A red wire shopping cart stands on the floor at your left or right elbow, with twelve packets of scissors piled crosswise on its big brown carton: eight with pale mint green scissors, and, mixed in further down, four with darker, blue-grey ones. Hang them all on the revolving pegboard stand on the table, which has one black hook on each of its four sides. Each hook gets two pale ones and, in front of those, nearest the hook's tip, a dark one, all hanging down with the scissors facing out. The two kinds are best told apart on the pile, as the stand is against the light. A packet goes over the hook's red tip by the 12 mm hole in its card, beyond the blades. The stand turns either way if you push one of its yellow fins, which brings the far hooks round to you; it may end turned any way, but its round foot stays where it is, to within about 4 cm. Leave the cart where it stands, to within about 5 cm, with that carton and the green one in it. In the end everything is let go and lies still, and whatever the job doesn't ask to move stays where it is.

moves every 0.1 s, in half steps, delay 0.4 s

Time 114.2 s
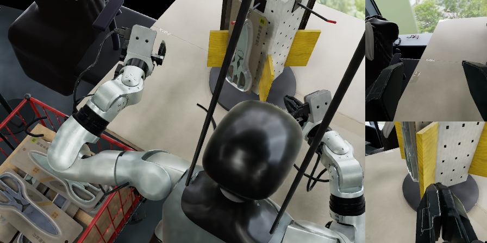C559 R557674371459518589591500542000e581685293 L473662403510525596597518485059e444661324

L375572426477450486500
L384580418478450483500
L393584413478448483500
L402592405477444481500
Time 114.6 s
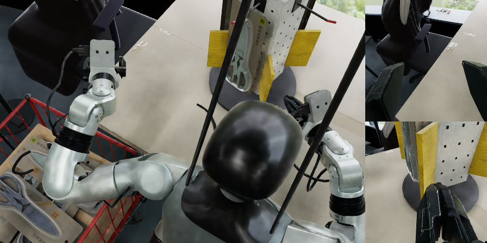C559 R557674371459518589591500542000e581685293 L449671394484537591599511513059e444665313

L410596403476444480500
L422602395475442478500
L432604392475440475500
L451596396475446475500
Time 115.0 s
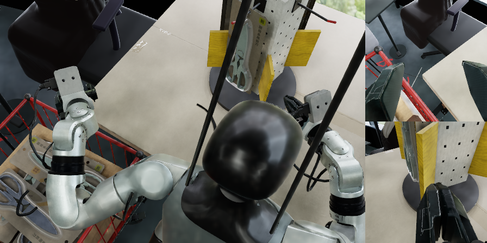C559 R557674371459518589591500542000e581685293 L430685379462551577590502543059e447672303

L462584404475450475500
L477564420480460479500
L484550432484466482500
L493528458489482490500e511510495
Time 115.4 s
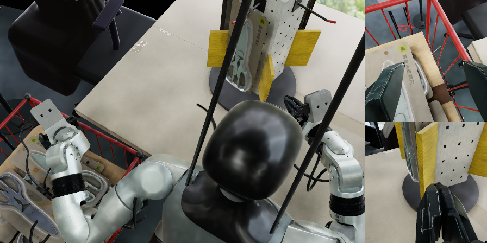C559 R557674371459518589591500542000e581685293 L416705359446568549566499575059e453677296

L498512478494492494500e506506499
L498500489
L494496490
L496498490
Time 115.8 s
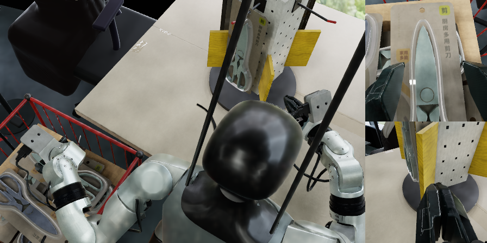C559 R557674371459518589591500542000e581685293 L414713349445576534552499585059e455679295

L498498492
L499498494
hold
hold
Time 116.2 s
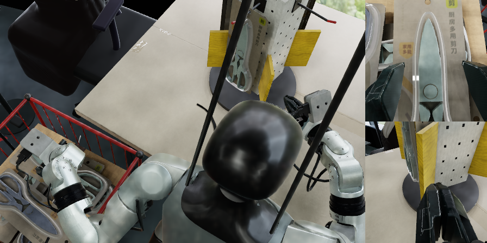C559 R557674371459518589591500542000e581685293 L414713349446577533551499586059e455680295

hold
hold
hold
L498504504
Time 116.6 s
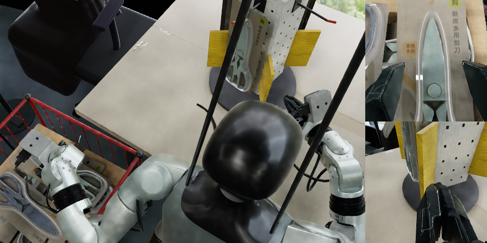C559 R557674371459518589591500542000e581685293 L414713348445577533551500586059e455680295

L494508506500498500500
L493510504
L496512505
L498516504498498501500
L498518504e510520513
L498520501e512522512
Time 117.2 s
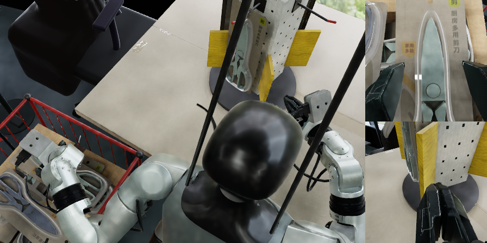C559 R557674371459518589591500542000e581685293 L414714349446577533551499586059e455680295

L498518497
L495514496
L497514499
L498516501
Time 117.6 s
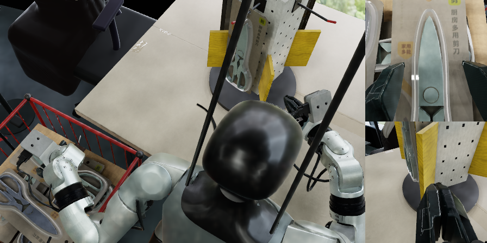C559 R557674371459518589591500542000e581685293 L414716350446578533551498586059e456682296

L500516500
L500516500
L501516502
L503518501
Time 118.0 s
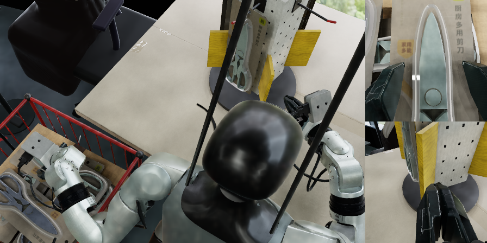C559 R557674371459518589591500542000e581685293 L414718349445577532550499586059e457683297

L500500500500500500500
L500500500
hold
hold
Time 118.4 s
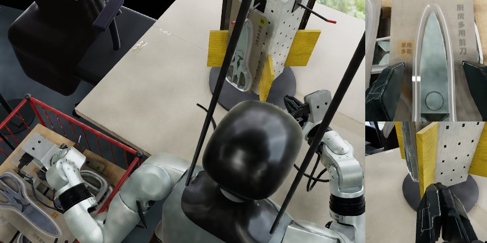C559 R557674371459518589591500542000e581685293 L413719349444576533550499587059e458684297

L500502500500500500460
L500502500498500501460
L501502502500500500460
L500502500498500501463
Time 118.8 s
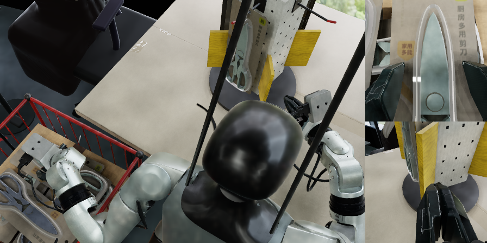C559 R557674371459518589591500542000e581685293 L413719349444576532550500587052e458684297

L501502502500500500463
L501502502500500500463
L501478502
L501454502
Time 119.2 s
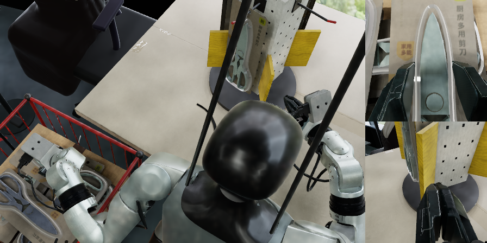C559 R557674371459518589591500542000e581685293 L413719349444576533550499587037e458684297

L502456503
L499468505
L499488503
L497490502
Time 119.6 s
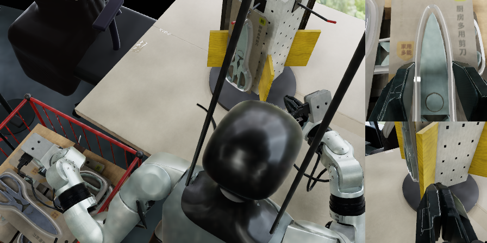C559 R557674371459518589591500542000e581685293 L413717348444577531549501587037e457683297

L497490502
L497490502
L498492501
L498496501
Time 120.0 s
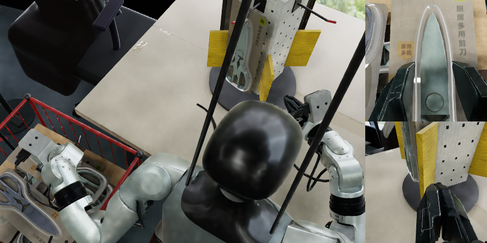C559 R557674371459518589591500542000e581685293 L413714349445577532550500587037e456682297

hold
hold
hold
L498478515505508509490
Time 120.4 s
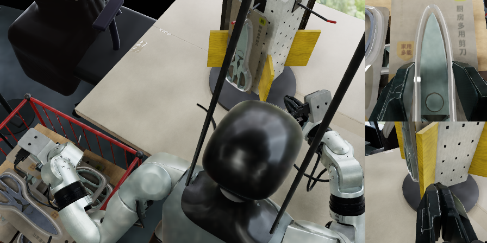C559 R557674371459518589591500542000e581685293 L413713349444576532550500587037e456682297

L498458532511514514490
L501428556518524526490
L505412565523528530490
L515392578527534537490
L522380585531538540490
L539378591535540542490
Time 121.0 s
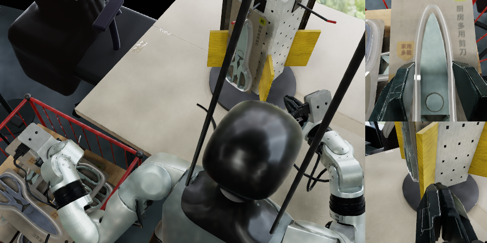C559 R557674371459518589591500542000e581685293 L413705356442568544558498581037e454680298

L551382591538540540490
L572398592541538536490
L588410594542538535490
L610432585542540531490
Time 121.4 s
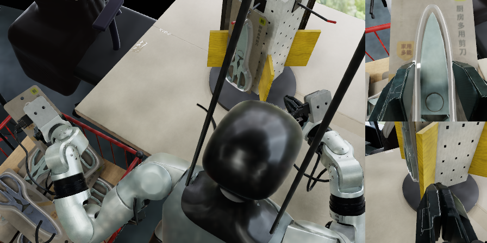C559 R557674371459518589591500542000e581685293 L416688369441548565574500567037e452679301

L622442578543542528490
L637454564543544521490
L644462552543544516490
L655468532542548512490
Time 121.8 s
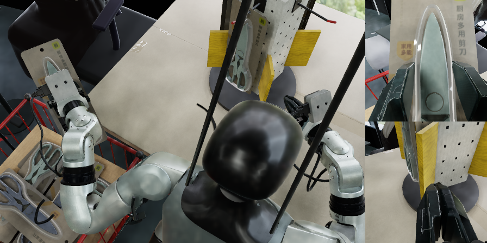C559 R557674371459518589591500542000e581685293 L431671386453518586588502548037e452681306

L661468519544552506490
L665472498544558499490
L668472484544560495490
L668474468543564490490
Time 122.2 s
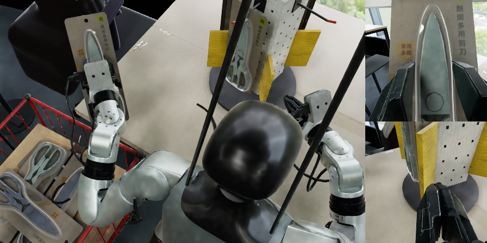C559 R557674371459518589591500542000e581685293 L458664396480489597598502520037e457688311

L670470457543568486490
L664472449541572482490
L660472447540574480490
L641472451536568483490
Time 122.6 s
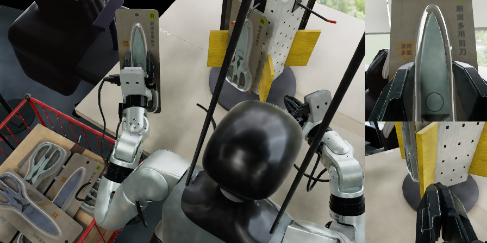C559 R557674371459518589591500542000e581685293 L481661395509469595600498491037e463693311

L624472457533562485490
L597476467526550489490
L577480472521540492490
L549486480513526494490
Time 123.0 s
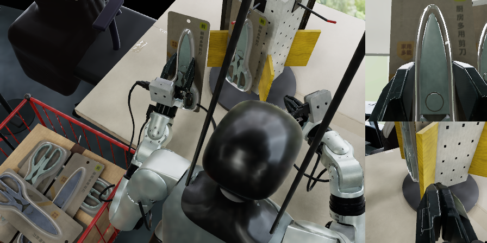C559 R557674371459518589591500542000e581685293 L507656387539447575587495452037e469697313

L528488485507514496490
L515490491504508495490
L514488492502506496490
L513488490504506495490
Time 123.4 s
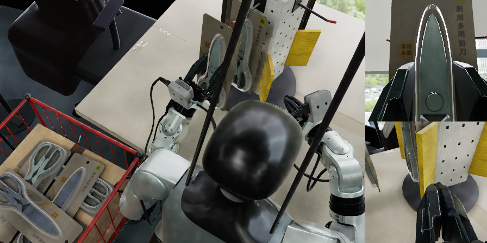C559 R557674371459518589591500542000e581685293 L520653384552437558574500433037e473698318

L513488490504506495490
L509490492502506496490
L504494495
L503496498
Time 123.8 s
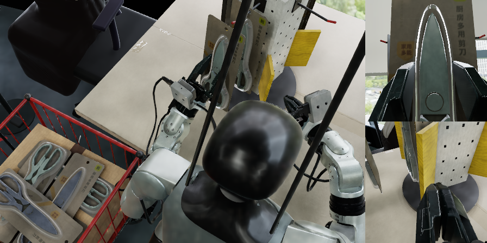C559 R557674371459518589591500542000e581685293 L521653383553437557573500432037e474698319

hold
hold
hold
hold
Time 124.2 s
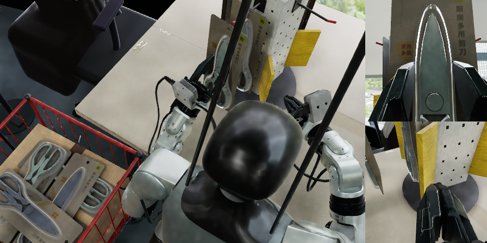C559 R557674371459518589591500542000e581685293 L522652382553436555572500431037e474699320

L499500505
L500500512
L501500513
L502504518
L502506518
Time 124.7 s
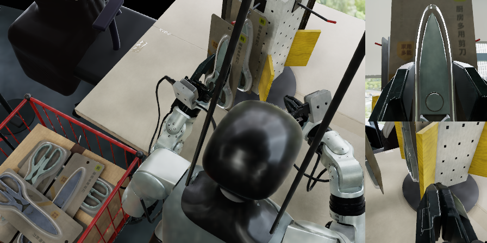C559 R557674371459518589591500542000e581685293 L522652382553435555571500430037e474699321

L502506518
L502508518
L503508517
L501506513
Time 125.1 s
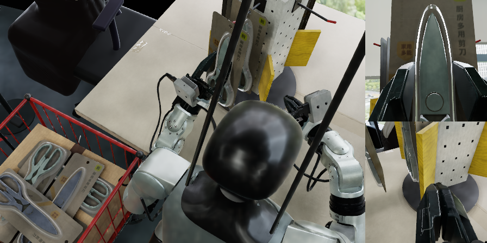C559 R557674371459518589591500542000e581685293 L523651384554435554571500430037e475699322

L504506514
L504506514
L506506513
L507508512
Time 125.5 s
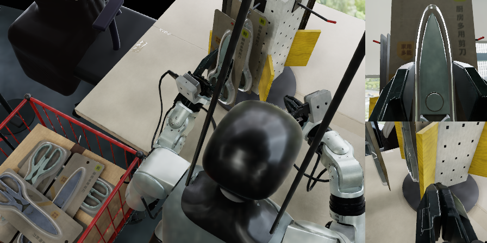C559 R557674371459518589591500542000e581685293 L524652386554436555571500430037e476699324

L509508511
L508508509
L511508510
L512508512
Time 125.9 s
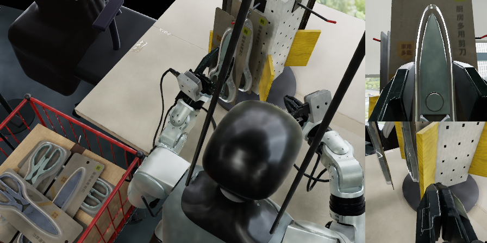C559 R557674371459518589591500542000e581685293 L525653388553436555571499430037e477699325

L512508512
L512506512
L512504512
L511504510
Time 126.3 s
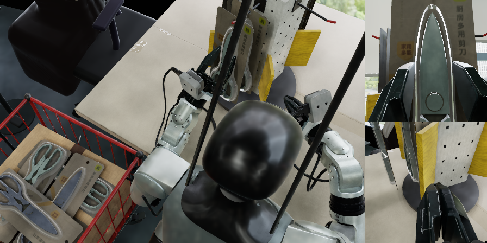C559 R557674371459518589591500542000e581685293 L526654390553436555571499430037e479699327

L512504512
L512502512
L512502512
L512502512
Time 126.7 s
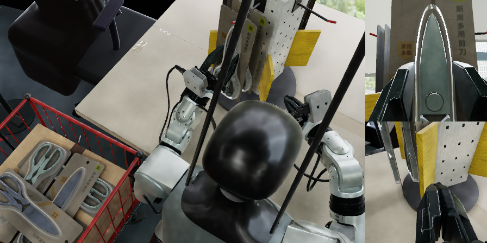C559 R557674371459518589591500542000e581685293 L528654392553436555571499430037e481699328

L514502512
L510502508
L508504505
L503502501
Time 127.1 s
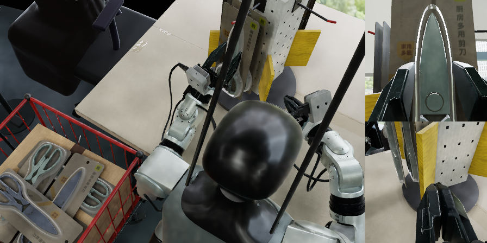C559 R557674371459518589591500542000e581685293 L530655394553436555571499430037e482699330

hold
hold
hold
L503500501502498499523
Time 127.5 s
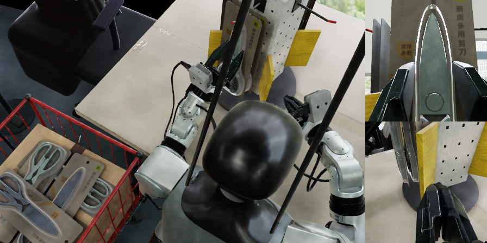C559 R557674371459518589591500542000e581685293 L531655395553436555571499430037e483699331

L503500501502498499523
L500500500500500500520
L501504502
L501504502
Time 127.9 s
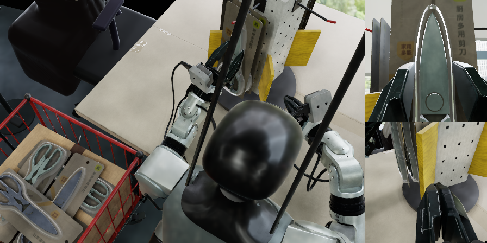C559 R557674371459518589591500542000e581685293 L531655395553436555571499430039e483699331

hold
hold
L474500473
L449500447
